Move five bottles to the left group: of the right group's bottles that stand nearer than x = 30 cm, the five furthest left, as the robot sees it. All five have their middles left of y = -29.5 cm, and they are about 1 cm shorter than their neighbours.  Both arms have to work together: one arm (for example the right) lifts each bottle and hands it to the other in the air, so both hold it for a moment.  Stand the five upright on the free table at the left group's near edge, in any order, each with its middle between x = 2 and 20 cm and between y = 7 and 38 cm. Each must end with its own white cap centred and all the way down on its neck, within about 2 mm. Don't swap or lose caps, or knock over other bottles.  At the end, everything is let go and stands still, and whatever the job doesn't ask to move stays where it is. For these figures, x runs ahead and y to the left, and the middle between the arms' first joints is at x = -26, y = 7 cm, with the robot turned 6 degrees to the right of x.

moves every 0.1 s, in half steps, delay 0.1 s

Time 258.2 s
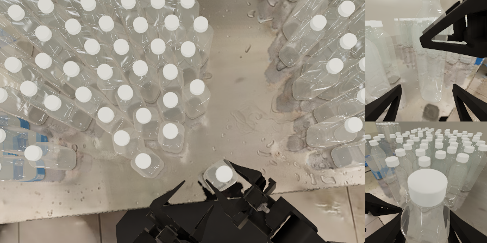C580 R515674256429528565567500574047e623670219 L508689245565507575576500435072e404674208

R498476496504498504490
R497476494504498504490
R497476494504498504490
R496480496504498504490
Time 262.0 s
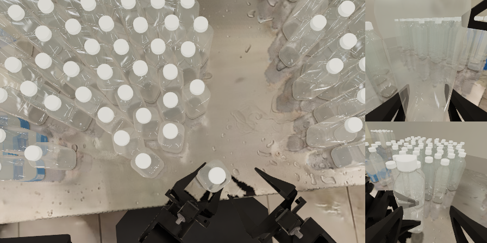C580 R527669251436522573575496566066e631665210 L515689255562507578579501438049e413677214

R543526508492552501500 L404508440496476500490
R541530512489554505500 L397512441494470497490
R550534519492556501500 L392514451496464500490
R554538522492558499500 L392514477498458500490
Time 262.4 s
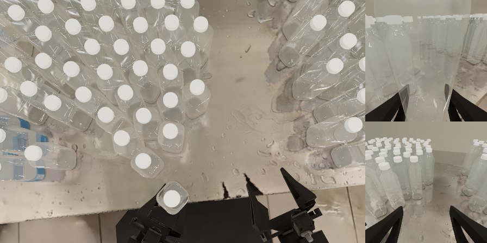C580 R538669254466522591594499535066e623675199 L494691245544508590590500456049e404676199

R554538522492558499500 L390514497498454500490
R554538522492560499500 L393518523498452500490
R558538522492560501500 L398516538500452500490
R558540524492560501500 L404516556502454502490
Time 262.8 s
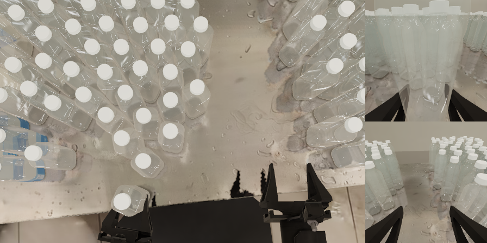C580 R550670259505522598600500495066e609686189 L472695246512510599599499488049e400676187

R562538524492560499500 L413518565502458502490
R560538524490558501500e410536475 L436516574502468500490
R558538522490554501500e415530487 L448512575502476500490
R548532523494546499500 L463508571502484502490e513510513
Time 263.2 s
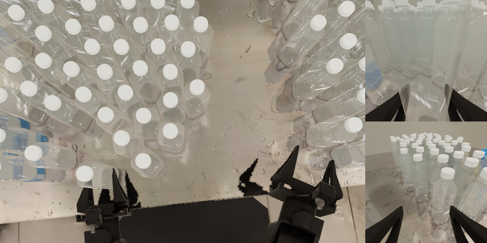C580 R563673264542523587590501456066e592694183 L455698259485510598599500515049e401676185

R542524524496540500500 L473506564504490502490e513510513
R528524519494530501500 L488516541
R519522512494522501500 L493520527
R507520507494512501500 L497518514
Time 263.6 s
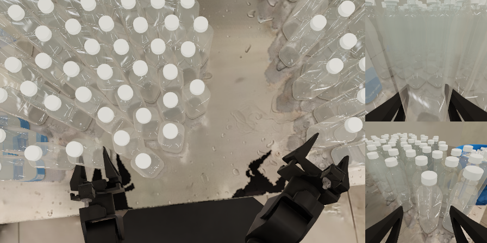C580 R571674268562523575577501436066e581698183 L450700269480509597598500520049e402677187

R502520502494506501500 L501514510
R500516502 L503510506
R498516500 L504508504
R498516500 L504506502
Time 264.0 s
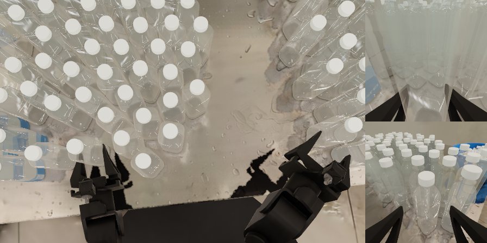C580 R572675268564524573575501434066e579698184 L450702270479509597598501521049e403678187

R496516502 L504506502
R496516502 L504506502
R498512500 L504506502
R500506500 L502504500
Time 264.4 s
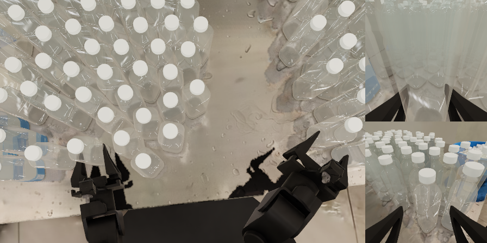C580 R572676268565525572574500433066e578698183 L450702270479509597598500521049e403678187

hold
hold
hold
hold
R504502502 L500502498500500500518
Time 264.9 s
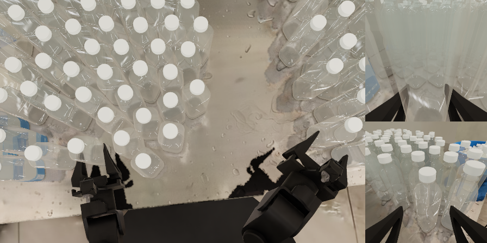C580 R572677268565525572574500433066e578698184 L450702270479509597598500521049e404678187

R509504507 L502500498500500500518
R522512522 L503504492498500500513
R535518534 L506504484
R548518543503500494500 L510502465
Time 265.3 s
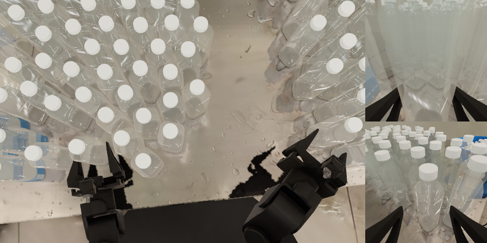C580 R573679270564528571574501433066e580698185 L450702271479508597598500521065e404679186

R550522543501500494500 L516504445
R537522536499498492500 L523506436496506498500
R526520525499498494500 L527504436496508500500
R511514513e510496499 L532498445496514500500
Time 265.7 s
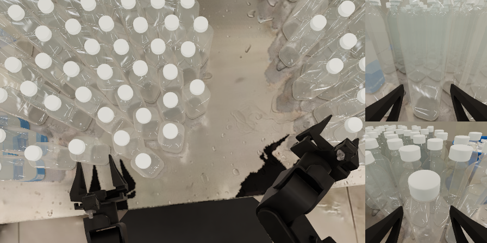C580 R581683277566526570573502431066e589696192 L452701262479507598598500521065e404679182

R503506508498496496500e495502487 L537496452496520500500
R502506498500498500472 L541488454498524502500
R499508494500500502472 L547488453496528502500e479482490
R497506494498498502485 L557488454496534502500e478482496
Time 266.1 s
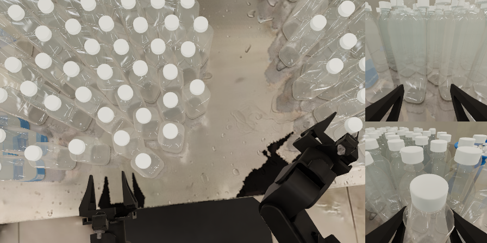C580 R582683280566523572574500432050e590696193 L461699255492506599600499508065e403678180

R497504494496498502491 L553490453496534502500
R493492489498498502491e476508477 L553488457496534504500
R488482483498500502491e467510472 L554486461496534502500
R475466465502498504490 L557482472498534500500
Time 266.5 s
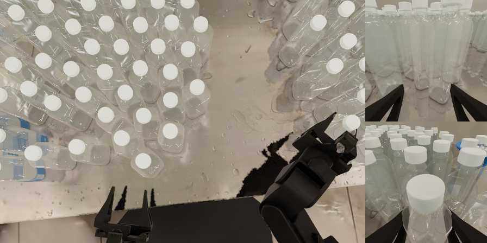C580 R581683279565526572574498433047e588696191 L474696247515508599599499485065e401676180

R467448465506490501490 L555482473500534504500
R450436461508476501490 L557484478500534504500
R429440463506462503490 L556486482498534502500
R415450463508446503490 L558486488500532502505
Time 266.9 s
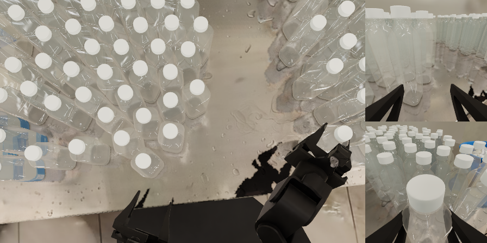C580 R572677273557528578581498442047e585697186 L487693243538508592593499462065e400675186

R417456465508436501490 L557484492502532502505
R419468468506432497490 L559488498500528502505
R417474467508432501490 L558488504500526502500
R411480467506430499490e601450557 L558488506500522498500
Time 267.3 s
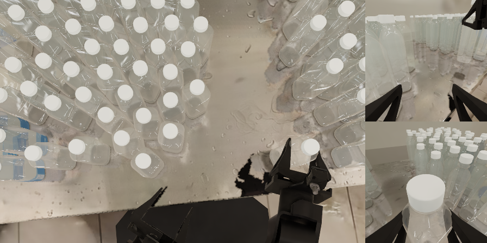C580 R554673268518528594598500481047e598692186 L499690243556509582583501444071e400674194

R415478465506430499490e595446572 L545494509500516498500
R414470473508430501490 L530504505498510500500
R416464477510434501490 L520510504498506502500
R418468476510436503490 L510514499498504504500
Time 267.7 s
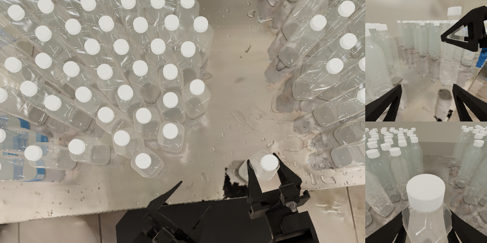C580 R534675261471530591595500530047e614683197 L507687245564506577577500436072e403675200

R424472476510436503490 L504514496e501496514
R440472480510446501490 L503514494
R453470487510458501490 L502514496
R467474491506472503490 L500512496
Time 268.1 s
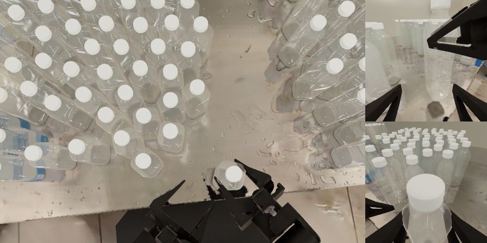C580 R518674256435528571574501567047e621675210 L508687245565507576576500435072e404675202

R482480496506484501490e508478537 L500512496
R496486500504492500490e510482523 L500508496
R502488502506496501490 L500506498
R506490503
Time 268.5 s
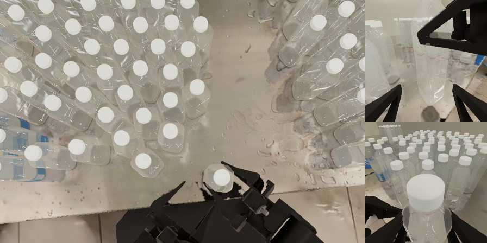C580 R513672255428527564567501574047e622672215 L508689245565508575576500435072e404675202

R506492501
R506492501
R506492501
R504490500
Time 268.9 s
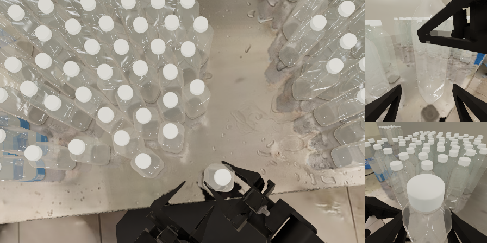C580 R514673255428527564567500574047e622672215 L508689245565508575576500435072e404675202

R500490500
R500490500
R500492498
R500494498
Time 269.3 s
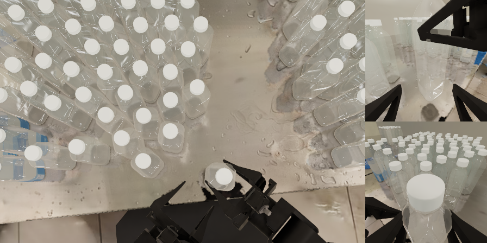C580 R514672255428526565567499574047e623671216 L508689245565508575576500435072e404675202

hold
hold
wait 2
R498500502 L507498511
R496500502 L516498520
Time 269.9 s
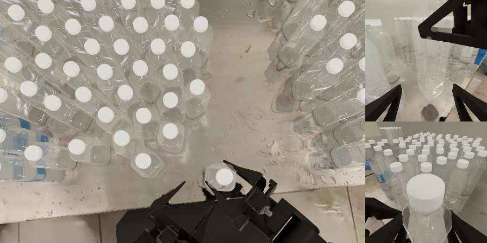C580 R514671255428525565567500575047e623671216 L508689245565508575576500435072e405676203

R493500505 L538496542
R489502507 L552496558
R491502505 L546492557
R492504503 L530494545
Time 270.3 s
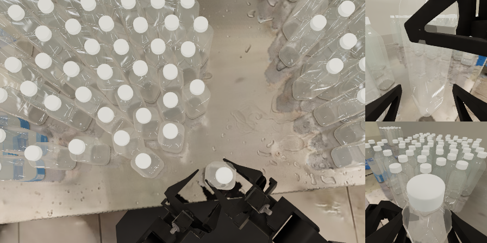C580 R514671256428525565567499575047e623671217 L516689252566509575575499434072e411678209

R492506501 L510502523
R492506501 L501498512
R492506503 L497496508500500500466
R492506503 L497494508500500500466
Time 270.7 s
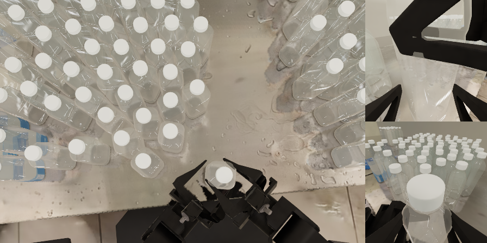C580 R514671256428525565566499575047e623671217 L519690255566509575575500434065e414679212

R494504501 L495492508502498500480
R494502501 L495492506504498498489
R496502502 L498494504502498498490
R496502500 L498494504502498498490
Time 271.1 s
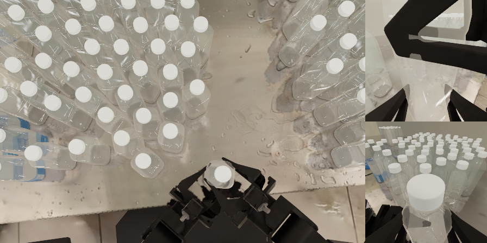C580 R514671257428526565567499575047e622671217 L519690256566510575575500434049e414679212

R496502498 L498494502
R496502498 L498494502
R496502498498500500520 L498494502
R498502498498500500520 L498494502
R505502492498498500514 L498494502
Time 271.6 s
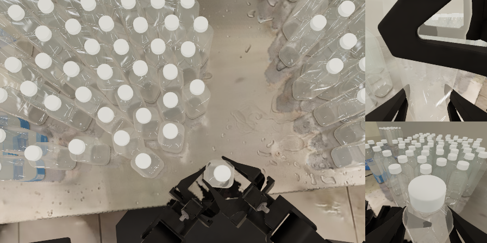C580 R513671257428525565567500575058e622672217 L519690256565510575576500434048e414679212

R517506492 L500492500
R532508477 L500494498
R550512467499502494500 L500494498
R558518464495506493500 L494494495
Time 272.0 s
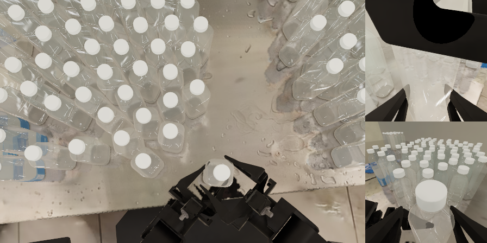C580 R514669255426522564566500575066e623671216 L519690256565509575576500435048e414679212

R556518467495510493500 L491494493500498500490
R549516493497522494500 L466494478500492500490
R545518511494530495500 L442498462498488500490
R539518530496542498500 L411508447496484500490
